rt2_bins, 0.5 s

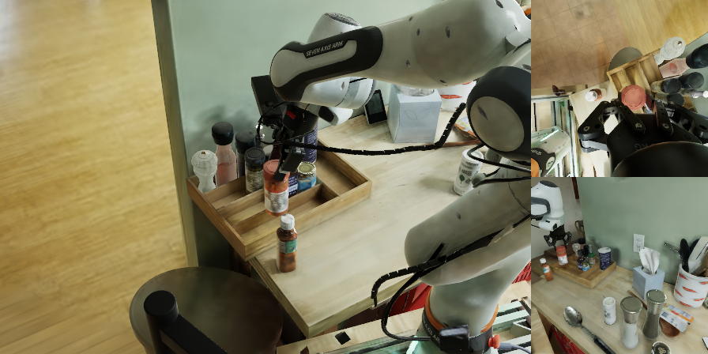R 369 233 187, 2 35 -94, 99 -10 -2, 55. Camera -539 495 984, 73 -19 -66, -26 -97 -1

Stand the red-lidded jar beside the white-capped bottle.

0 82 99 117 129 128 152 213
